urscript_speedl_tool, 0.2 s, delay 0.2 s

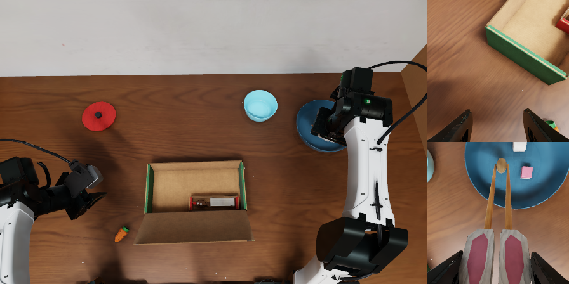R 315 682 336, 12 95 28, 92 0 -39, 50. L -298 735 189, 51 76 39, 61 -1 -79, 39. Camera 896, 1 91 41, 100 -1 0

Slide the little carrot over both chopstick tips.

speedl(in_tool([0.020, -0.060, -0.061, 0.00, -0.01, 0.00]), a=5) # right
rq_move(125) # right
speedl(in_tool([0.000, 0.000, 0.000, 0.00, 0.00, 0.00]), a=5) # left
rq_move(145) # left
